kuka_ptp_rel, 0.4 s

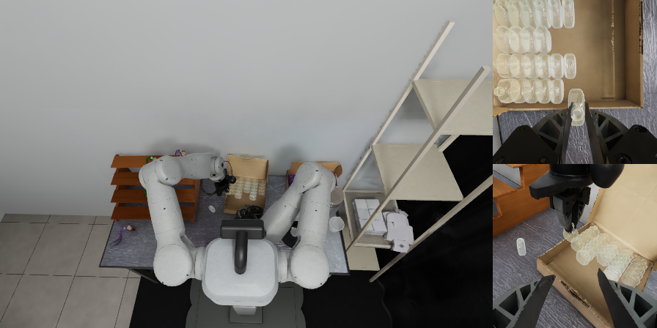R joints 13 -78 -52 -140 100 -27 -79, 314 23 166, 73 35 -59, 55 -81 20, 51. L joints -23 -72 63 -86 -69 11 -34, 445 105 94, 1 -20 -98, -99 12 -4, 15. Camera -170 -35 1308, 54 3 -84, 3 -100 -2

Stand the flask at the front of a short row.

R: GRIP(52.0)
L: PTP_REL {A1 3.00, A2 -1.48, A3 -0.34, A4 2.14, A5 -0.23, A6 -0.09, A7 1.18}
L: GRIP(0.0)
